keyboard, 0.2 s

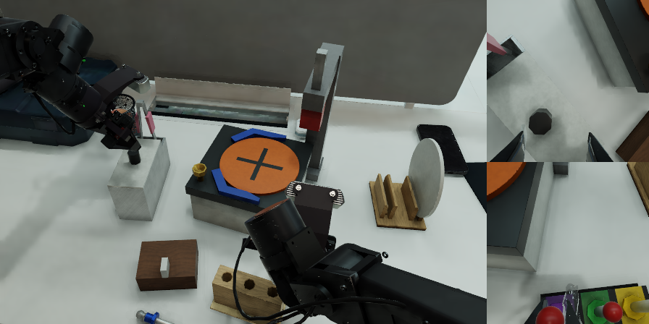R 96 503 337, 18 65 74, 97 1 -24, 9. L -204 441 509, 39 88 26, 69 -10 -72, 42. Camera 606, 0 70 72, 100 0 0

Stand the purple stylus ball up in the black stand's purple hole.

R> x9 L> a5 f5 w3 i1 e1 j2
